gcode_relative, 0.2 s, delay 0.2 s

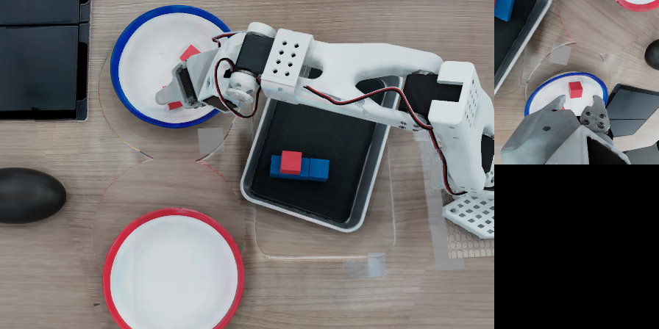R 302 -88 55, 40 -13 -91, 86 40 32, 35. Camera 234 124 666, 0 -21 -98, -100 -2 0

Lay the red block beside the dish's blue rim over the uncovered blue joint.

G91 G1 X0.0 Y0.0 Z0.0 A0.1 B-0.2 C-0.5 S36.5
